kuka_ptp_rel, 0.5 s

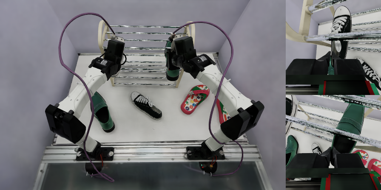R joints 29 95 97 -39 8 10, 411 -98 279, 76 26 -60, 28 -96 -6, 8. L joints -25 92 92 -38 -36 0, 425 217 279, 82 26 -51, 7 -93 -37, 6. Camera -115 41 855, 50 0 -86, -1 -100 0

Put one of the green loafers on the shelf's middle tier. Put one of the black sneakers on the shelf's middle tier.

R: PTP_REL {A1 0.16, A2 -0.54, A3 -1.83, A4 0.73, A5 0.32, A6 0.14}
R: GRIP(0.0)
L: PTP_REL {A1 0.21, A2 0.00, A3 0.71, A4 -0.48, A5 0.14, A6 0.09}
L: GRIP(20.7)
